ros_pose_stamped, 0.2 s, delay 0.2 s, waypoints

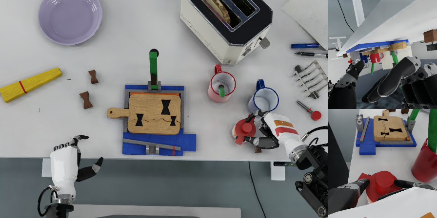R 383 -259 84, 10 84 -54, 99 -7 7, 37, tips -51 103 196, -57 160 213, -54 106 159, -75 108 152, -95 111 146. L 323 166 51, 59 -71 -38, 80 57 18, 64, tips 33 95 188, 36 189 197, 42 129 142, 58 138 132, 77 145 123. Camera 166 -37 1260, 22 1 -97, 3 -100 0
right_pose: {position: {x: 0.3831, y: -0.2593, z: 0.0844}, orientation: {x: -0.631, y: -0.609, z: -0.374, w: 0.303}}
right_gripper: {position: 0.0372}
right_thumb: {thumb_x: -0.0509, thumb_y: 0.1034, thumb_z: 0.1965}
right_index: {index_x: -0.0572, index_y: 0.1603, index_z: 0.2131}
right_middle: {middle_x: -0.0545, middle_y: 0.1062, middle_z: 0.1585}
right_ring: {ring_x: -0.0750, ring_y: 0.1076, ring_z: 0.1516}
right_little: {little_x: -0.0955, little_y: 0.1112, little_z: 0.1457}
left_pose: {position: {x: 0.3227, y: 0.1662, z: 0.0515}, orientation: {x: 0.425, y: 0.713, z: -0.188, w: 0.525}}
left_gripper: {position: 0.0641}
left_thumb: {thumb_x: 0.0329, thumb_y: 0.0954, thumb_z: 0.1885}
left_index: {index_x: 0.0361, index_y: 0.1887, index_z: 0.1966}
left_middle: {middle_x: 0.0422, middle_y: 0.1288, middle_z: 0.1418}
left_ring: {ring_x: 0.0576, ring_y: 0.1379, ring_z: 0.1321}
left_little: {little_x: 0.0770, little_y: 0.1454, little_z: 0.1228}

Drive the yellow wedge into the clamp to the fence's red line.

right_pose: {position: {x: 0.3818, y: -0.2693, z: 0.1156}, orientation: {x: -0.629, y: -0.612, z: -0.373, w: 0.301}}
right_gripper: {position: 0.0427}
right_thumb: {thumb_x: -0.0508, thumb_y: 0.1040, thumb_z: 0.1963}
right_index: {index_x: -0.0572, index_y: 0.1598, index_z: 0.2131}
left_pose: {position: {x: 0.3536, y: 0.1917, z: 0.0497}, orientation: {x: 0.451, y: 0.737, z: -0.177, w: 0.472}}
left_gripper: {position: 0.0452}
left_thumb: {thumb_x: 0.0336, thumb_y: 0.1019, thumb_z: 0.1888}
left_index: {index_x: 0.0376, index_y: 0.1812, index_z: 0.1970}
left_ring: {ring_x: 0.0576, ring_y: 0.1379, ring_z: 0.1320}
